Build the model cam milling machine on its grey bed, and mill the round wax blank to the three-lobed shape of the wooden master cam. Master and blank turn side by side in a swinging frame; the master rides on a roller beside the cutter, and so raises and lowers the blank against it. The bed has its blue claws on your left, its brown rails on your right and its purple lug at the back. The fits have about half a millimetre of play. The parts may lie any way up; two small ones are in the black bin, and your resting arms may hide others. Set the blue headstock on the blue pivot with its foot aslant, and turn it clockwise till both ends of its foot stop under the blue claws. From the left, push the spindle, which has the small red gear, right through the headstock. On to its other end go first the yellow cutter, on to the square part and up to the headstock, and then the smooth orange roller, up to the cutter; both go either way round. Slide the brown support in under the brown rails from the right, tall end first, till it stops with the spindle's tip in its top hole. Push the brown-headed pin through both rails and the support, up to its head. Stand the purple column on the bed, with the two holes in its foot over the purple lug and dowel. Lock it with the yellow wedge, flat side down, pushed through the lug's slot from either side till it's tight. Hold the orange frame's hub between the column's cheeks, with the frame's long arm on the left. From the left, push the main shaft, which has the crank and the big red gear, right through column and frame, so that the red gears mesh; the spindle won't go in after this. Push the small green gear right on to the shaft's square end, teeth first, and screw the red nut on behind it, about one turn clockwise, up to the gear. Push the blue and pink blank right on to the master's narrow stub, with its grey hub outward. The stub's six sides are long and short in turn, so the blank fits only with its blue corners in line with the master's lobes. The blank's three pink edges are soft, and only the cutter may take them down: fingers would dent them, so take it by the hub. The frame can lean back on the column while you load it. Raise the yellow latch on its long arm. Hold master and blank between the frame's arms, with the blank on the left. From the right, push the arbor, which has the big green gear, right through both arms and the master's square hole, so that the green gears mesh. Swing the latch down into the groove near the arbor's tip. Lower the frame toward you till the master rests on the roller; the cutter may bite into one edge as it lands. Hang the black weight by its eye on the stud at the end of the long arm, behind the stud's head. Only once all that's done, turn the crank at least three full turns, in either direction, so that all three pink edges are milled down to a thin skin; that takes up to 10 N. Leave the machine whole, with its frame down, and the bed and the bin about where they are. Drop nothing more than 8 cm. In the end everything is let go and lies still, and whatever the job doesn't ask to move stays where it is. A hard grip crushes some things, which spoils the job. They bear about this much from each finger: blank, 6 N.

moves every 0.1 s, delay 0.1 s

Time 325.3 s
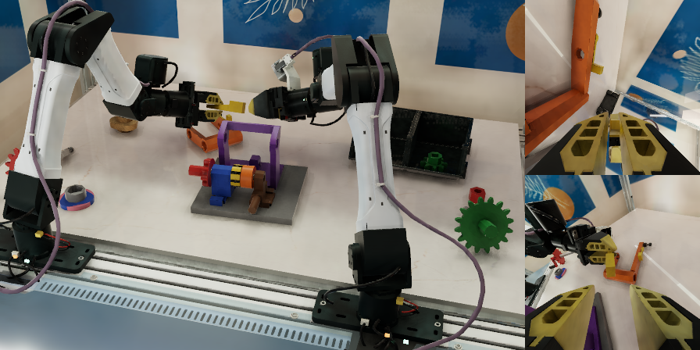C531 R490664587413533537549542577044 L475668601582531548508411544011

R488492511504501500500
R490493512503502500500
R491495512502502500500
R490495512502502500500
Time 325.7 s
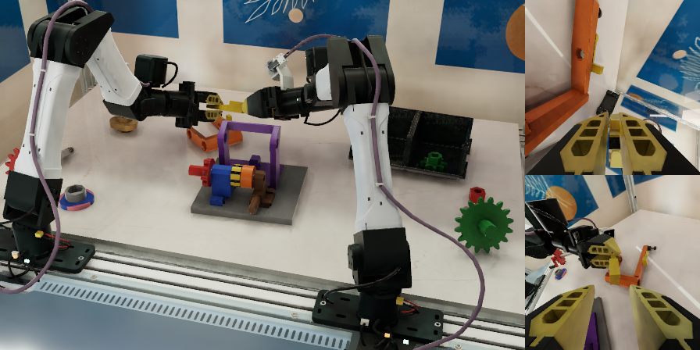C531 R488664588412532536547541578044 L475668601582531548508411544011

R490495513502503500500
R491495512502503500500
R494494511502503499500
R496493510502504499500
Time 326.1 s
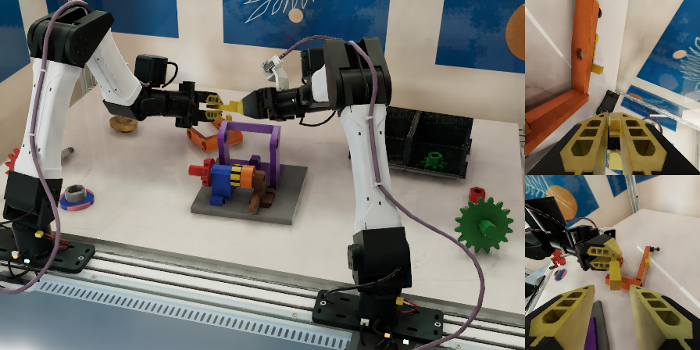C531 R485664589412531535546541578044 L475668601582531548508411544011

R498493510502504499500
R498493510502504499500
R498493509502503499500
R498493508502503500500
